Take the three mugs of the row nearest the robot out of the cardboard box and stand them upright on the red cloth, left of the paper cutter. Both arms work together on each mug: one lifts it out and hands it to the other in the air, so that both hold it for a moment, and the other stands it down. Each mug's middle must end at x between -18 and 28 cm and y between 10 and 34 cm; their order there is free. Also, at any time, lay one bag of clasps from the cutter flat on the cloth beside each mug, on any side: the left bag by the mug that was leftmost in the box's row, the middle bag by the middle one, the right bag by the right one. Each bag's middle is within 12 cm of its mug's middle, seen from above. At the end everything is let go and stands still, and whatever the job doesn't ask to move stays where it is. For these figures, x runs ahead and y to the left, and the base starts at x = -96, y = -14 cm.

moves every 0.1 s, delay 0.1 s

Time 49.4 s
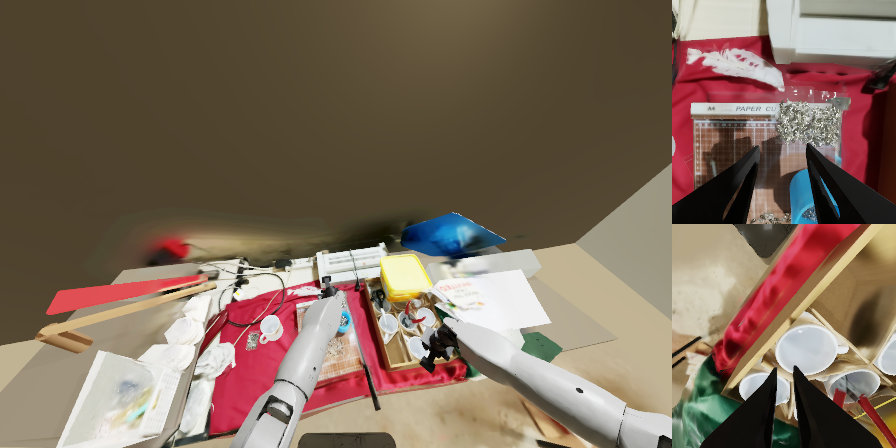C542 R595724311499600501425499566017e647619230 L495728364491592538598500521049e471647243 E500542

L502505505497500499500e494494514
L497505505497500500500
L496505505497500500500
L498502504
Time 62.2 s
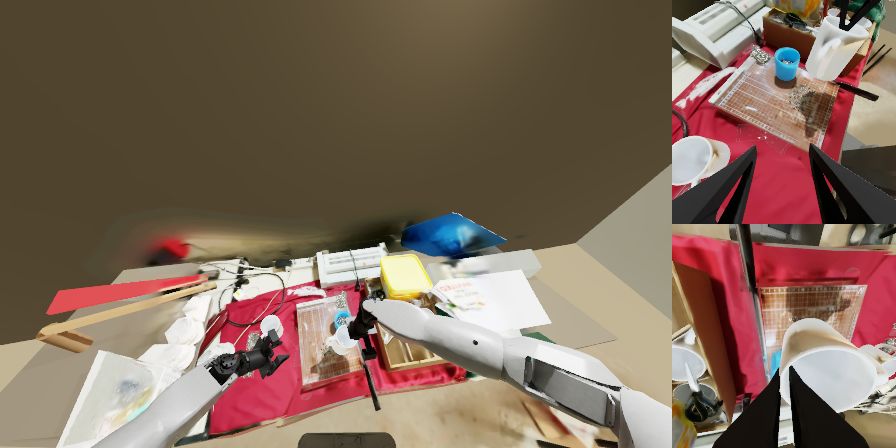C542 R521707319484599497403484480008e619625265 L461706307567564538555492417055e384616200 E500542

L525489510505510497500
L531490506504514496500
L523492507503510497500
L525490511504509497500
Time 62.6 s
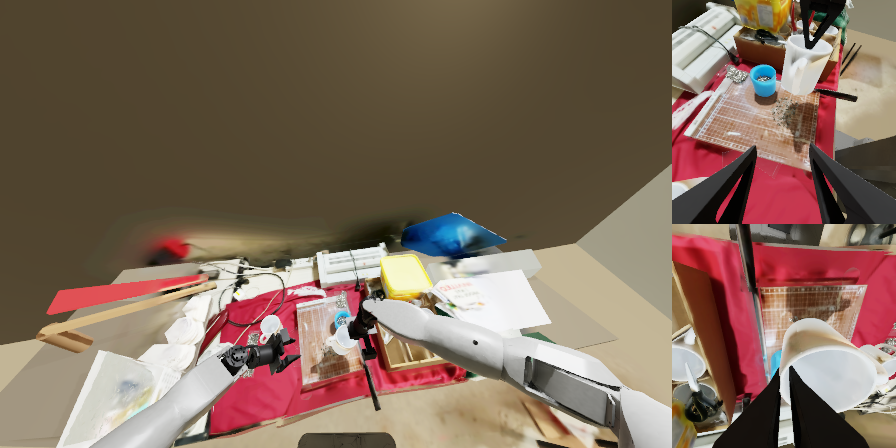C542 R521707319484599497403484480008e619625265 L471703309575559531542494409055e387620206 E500542

L531492506504514497500
L526494505504511497500e514513512
L528494511504507497500e519516511
L532501508503507497500
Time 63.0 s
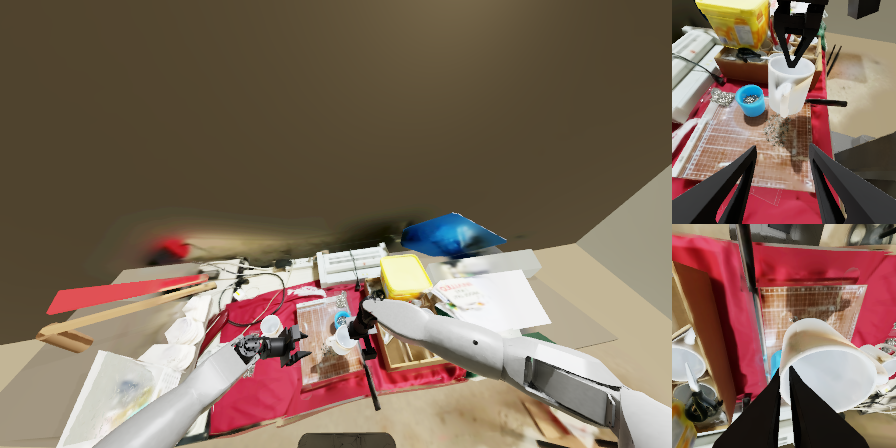C542 R521707319484599497403484480008e619625265 L481701311581555523528498404055e392625212 E500542

L535505505502508497500
L526500507502505498500
L518502507
L514507505
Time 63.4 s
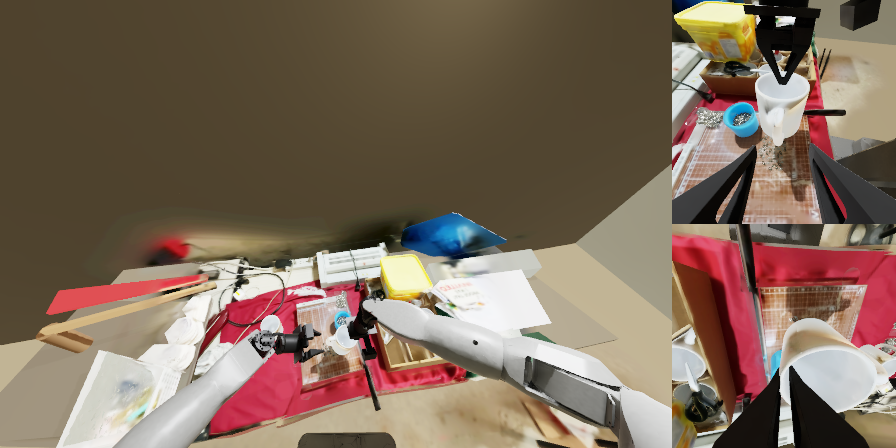C542 R521707319484599497403484480008e619625265 L492703312583552517521499402055e398630215 E500542

L514508505
L516506502
L512504503
L508503504
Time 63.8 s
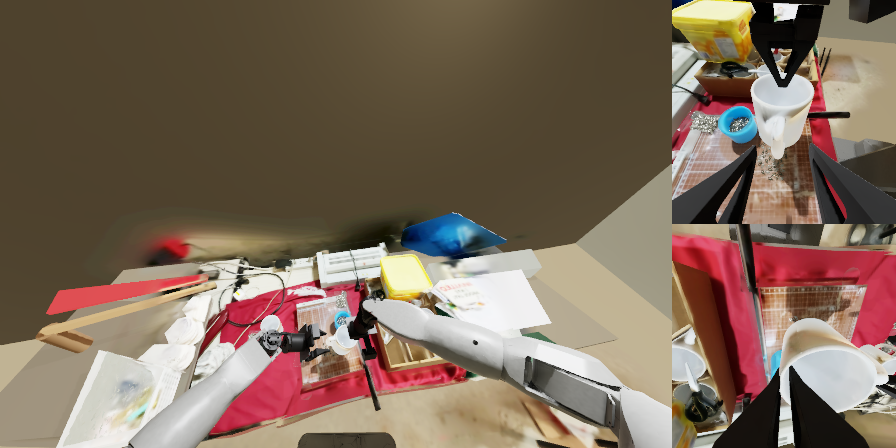C542 R521707319484599497403484480008e619625265 L496706313584552517520499402055e402633217 E500542

L507502504
L507502503
L508503502
L507503502
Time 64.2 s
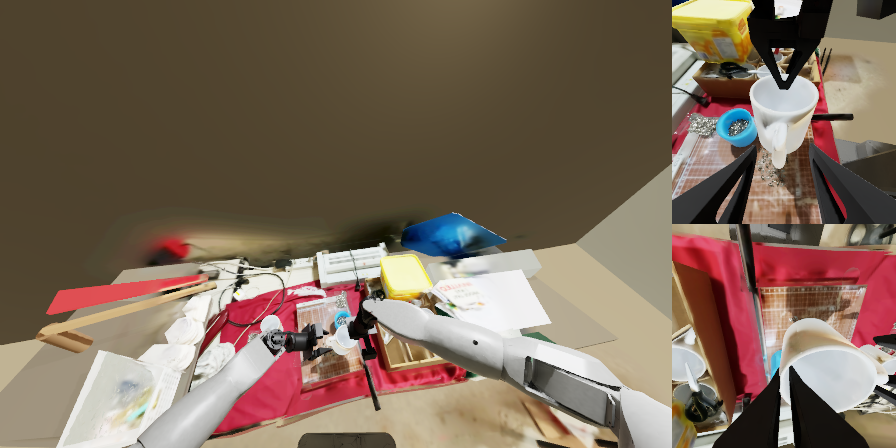C542 R521707319484599497403484480008e619625265 L499707314584552517520499402055e404634218 E500542

L505501501
L502499501
hold
hold
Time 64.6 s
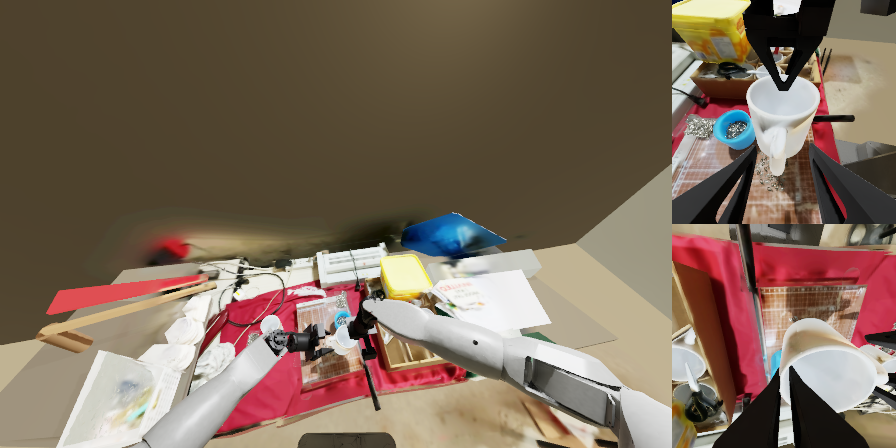C542 R521707319484599497403484480008e619625265 L500708314584552517520499402055e405635219 E500542

L501501503501503499460
L501502504501505499460
L500501505500503500460
L501498504500501500478
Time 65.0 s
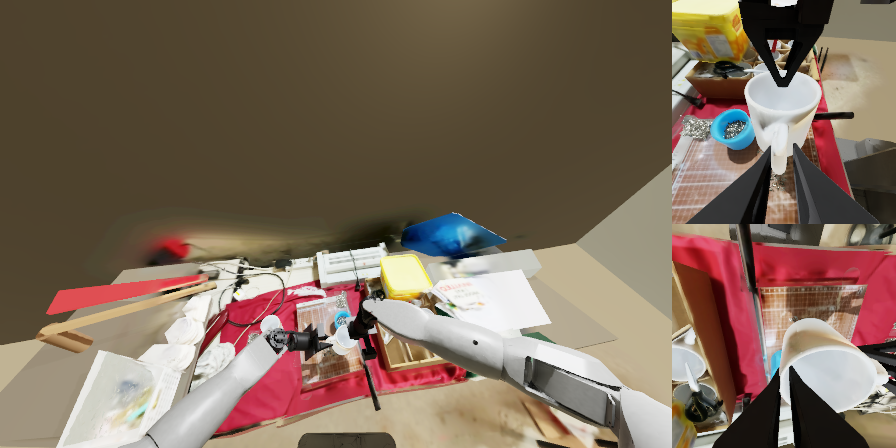C542 R521707319484599497403483480008e619625265 L499709315584552514517500401013e406635220 E500542

L501498500500500500487
L502498499500500500488
L502498499500500499488
L502498499
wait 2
R500500499499500499514
R500500499499500500509
R499499499500500500507
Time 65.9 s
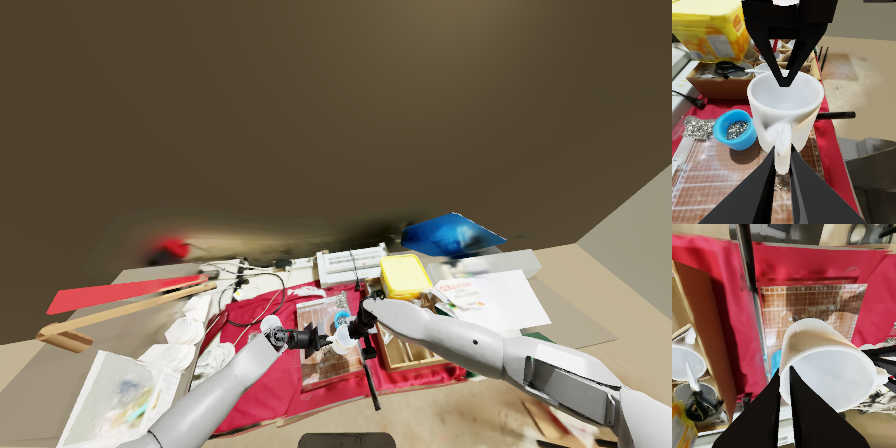C542 R521707319483599497403483481017e619625265 L499710315584553514517499401013e406635221 E500542

L501496501
L501495502
L501495502
R503490500 L501496502
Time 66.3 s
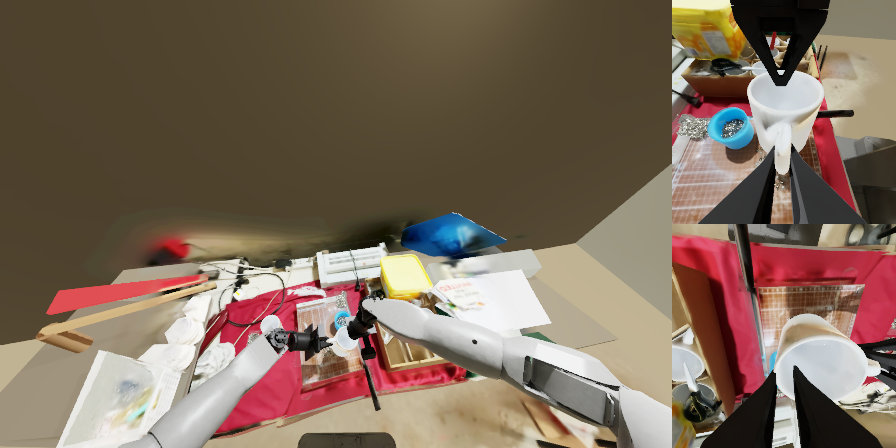C542 R520707319483599497403483480017e619624265 L500711314584553513516499401013e406635221 E500542

R504480500 L501496501
R507470502500503501500 L494497500501498500490
R511466504500505500500e519482506 L489499499501496500490
R517477502500510500500e520484502 L475502495501491499490
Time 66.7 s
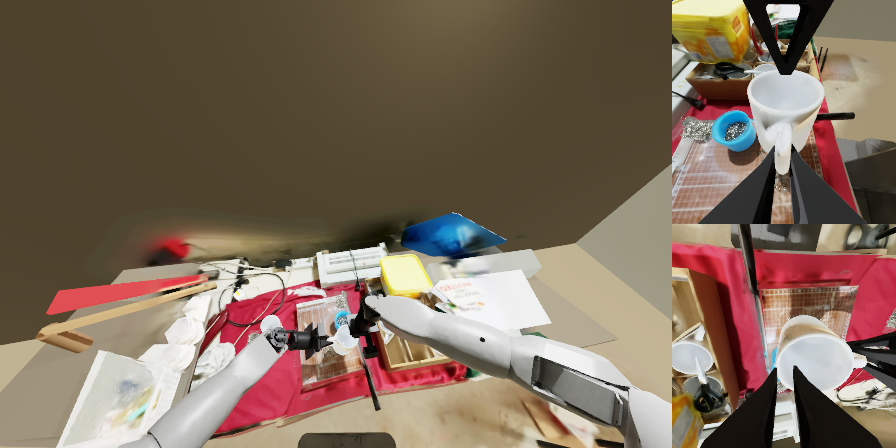C542 R522696319482598497403482486017e624621265 L498708316584551518521501402013e404634218 E500542

R523489503500513499500 L464506490500488499490
R519498500499510498500 L470507487499492500490
R517504494498509498500 L471507486499492500490
R515504495499511499500 L469502490501489498490
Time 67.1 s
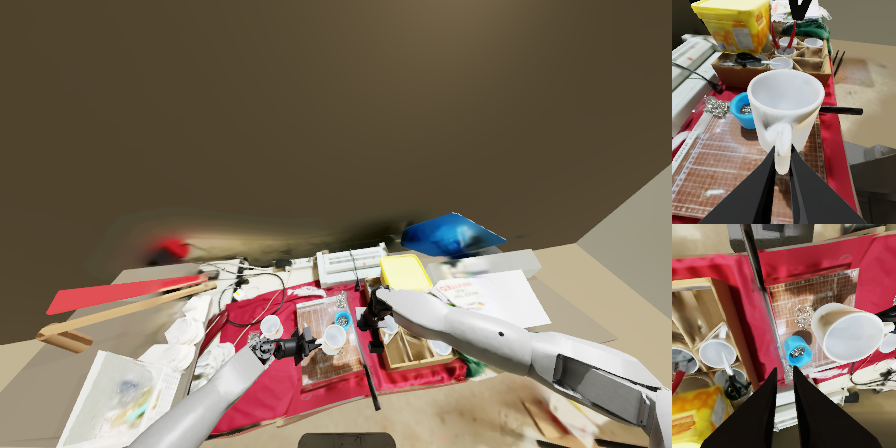C542 R530695320485599499401485499017e629619264 L487711312582551528532500405013e400631211 E500542

R514503495499511500500 L466500493502488498490
R518503497498512499500 L462506487500489500490
R519504496498513499500 L462507487500488499490
R518504497499512499500 L466504487500489498490
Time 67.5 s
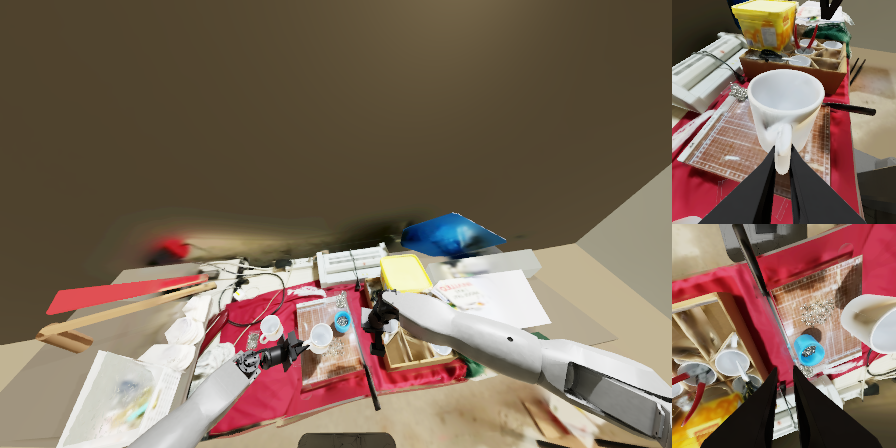C542 R535696320484599501403484518017e632619260 L472711311576546546551501414013e395627201 E500542

R518504496499511499500 L466505486500489499490
R518503495498512499500 L464505487501488499490
R517503496498512499500 L464503490501488499490e497491476
R517503496499512499500 L464504488501488499490
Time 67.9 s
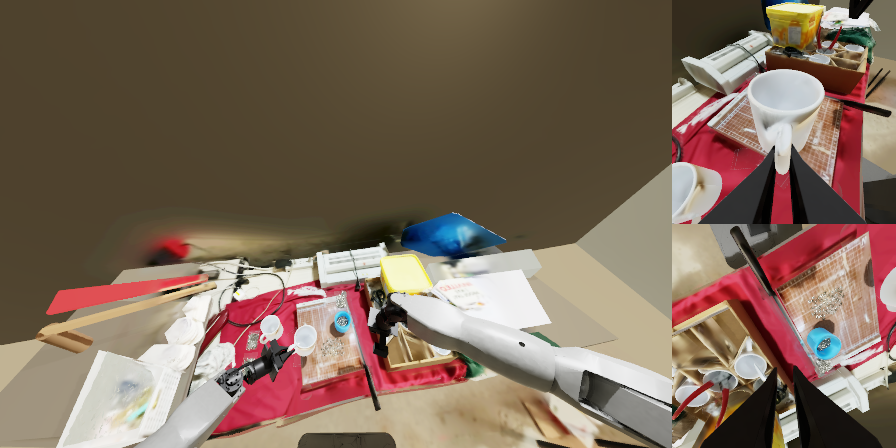C542 R541696319485599502406485532017e635618257 L459711309569544557564501423013e393624193 E500542

R518504496499512499500 L464505487501488499490
R517504495498511499500 L468506486500489498490
R518503496498511499500 L466508486500489499490
R517503497498512499500 L462508489501487499490
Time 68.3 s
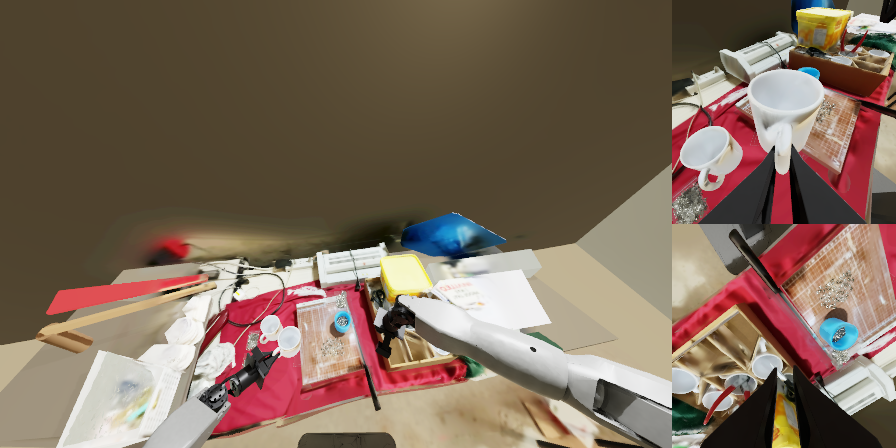C542 R548698319486599503414486549017e639618252 L444713305557541571578501437013e393622185 E500542

R517503496499512498500 L463509490501488499490
R517504496499512498500 L468516490500489499490
R517503495498512499500 L472522490500490499490
R517503496498512500500 L472525491501490499490
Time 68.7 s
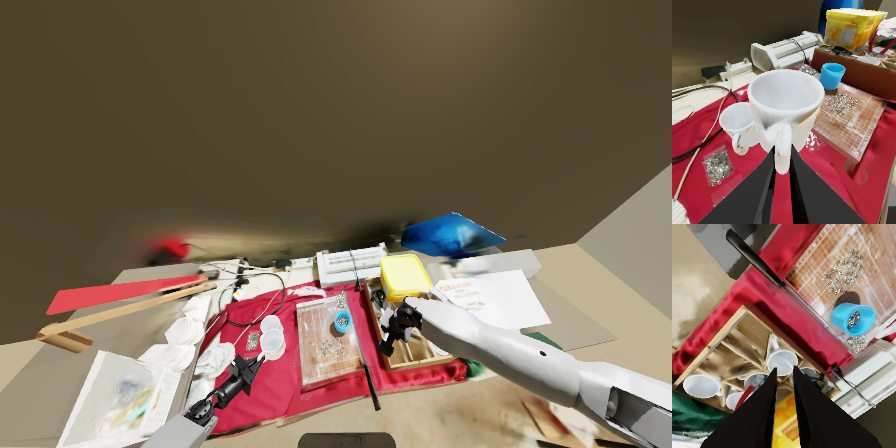C542 R553699318488599504422488561017e641617249 L433718303547540579586500448013e395622182 E500542

R518503496499511499500 L478530493501493499490
R518504495499511499500 L484535496500495500490
R515503495498511499500 L491533500500497500490
R510502497499507499500 L497518503e518515507
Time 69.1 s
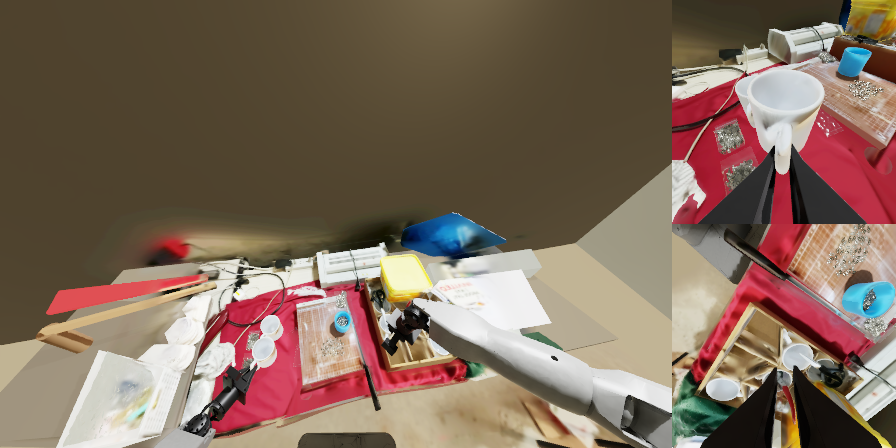C542 R559700317490599504432490573017e643617246 L425731300541539583590499456013e401628182 E500542

R508501498499506500500 L499514504e515512507
R509501498499506500500 L500515502
R509501498499506499500 L499516502
R508502497499505499500 L499513501
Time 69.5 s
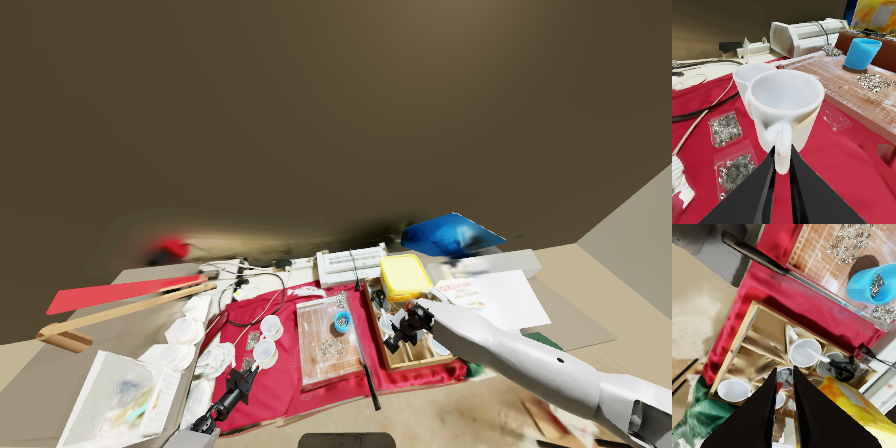C542 R562700317491599504439491579017e645616244 L425738300540539583590498457013e407633185 E500542

R505501498500503500500 L500510502
R505501498500503500500 L501508501
R505501498499503500500 L501507501
R504500498499503500500 L501506500
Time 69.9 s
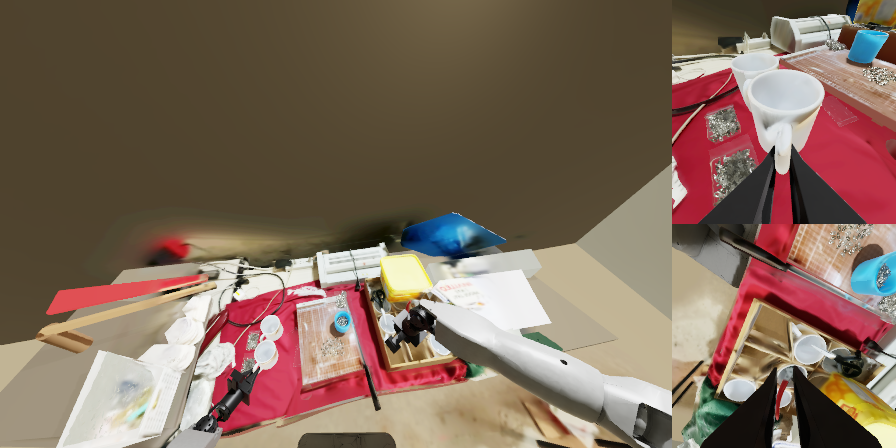C542 R564701317491599504442491581017e645616243 L425741301540538583590498457013e409635188 E500542

R504500499 L500507501
R505500499500502499500 L500506501
R503500499 L501504501
R502500499
